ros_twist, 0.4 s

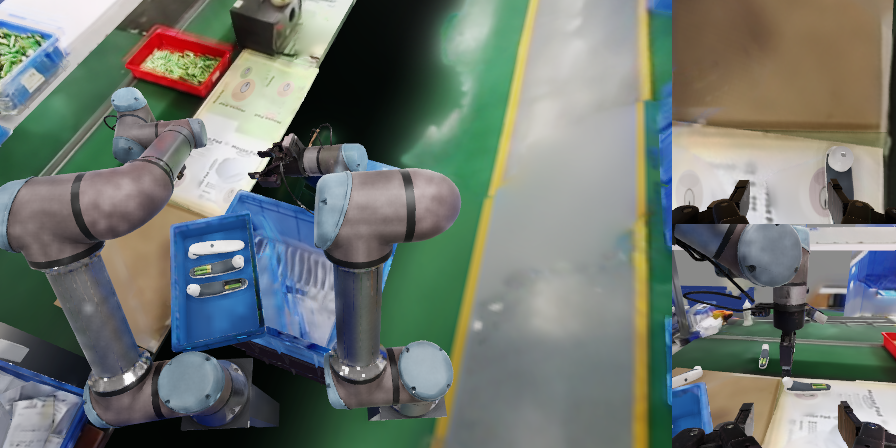R 565 143 291, 26 89 -37, 96 -28 0, 70. L 657 446 149, 0 1 -100, 40 92 0, 65. Camera -127 -50 1181, 49 -2 -87, -5 -100 0

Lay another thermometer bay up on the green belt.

right_twist: {linear: {x: 0.000, y: 0.000, z: 0.000}, angular: {x: 0.00, y: 0.00, z: 0.00}}
right_gripper: {position: 0.070}
left_twist: {linear: {x: 0.123, y: 0.058, z: -0.054}, angular: {x: 0.00, y: 0.00, z: 0.07}}
left_gripper: {position: 0.065}
